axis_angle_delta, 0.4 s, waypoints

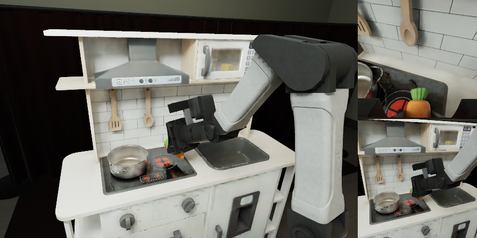R 448 103 45, 83 30 -47, 33 -94 -1, 34. Camera -146 322 424, 86 -34 -39, -35 -94 4

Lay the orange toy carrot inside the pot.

position: -0.1 7.3 6.8; rotation: -0.06 0.19 -0.98 7.8; gripper: 0.0
